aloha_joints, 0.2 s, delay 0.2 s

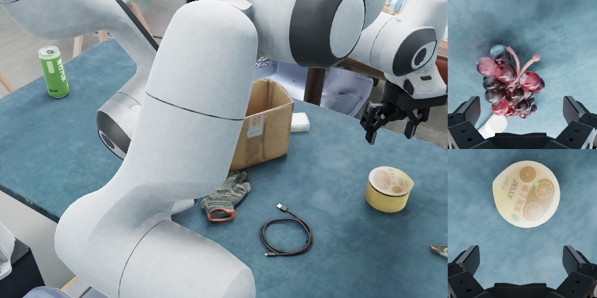R joints 2 31 -12 -98 7 129 75, 661 -353 135, 0 0 -100, -73 68 0, 85. L joints -47 7 -3 -151 46 134 -15, 294 32 60, 27 48 -84, -87 49 1, 85. Camera -240 -511 796, 64 43 -64, 55 -83 0
[-0.817, 0.129, -0.058, -2.629, 0.809, 2.342, -0.268, 1.00, 0.030, 0.544, -0.209, -1.719, 0.131, 2.244, 1.304, 1.00]

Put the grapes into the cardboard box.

[-0.813, 0.252, -0.033, -2.579, 0.878, 2.401, -0.345, 0.95, 0.030, 0.544, -0.209, -1.719, 0.131, 2.244, 1.304, 1.00]
